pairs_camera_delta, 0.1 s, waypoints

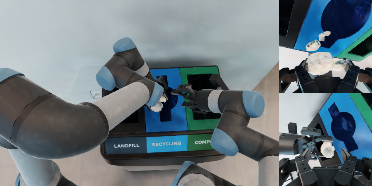R 153 20 909, -59 -4 81, 61 63 48, 66. L 76 41 995, 47 73 50, 81 -58 9, 68. Camera 1007, -2 -44 -90

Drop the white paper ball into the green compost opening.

R: position x=-8 y=+3 z=+9 rotation rx=+1.5 ry=-2.1 rz=+0.3 grip=-1 | L: position x=+5 y=-10 z=-2 rotation rx=-5.8 ry=-1.3 rz=-6.8 grip=-40
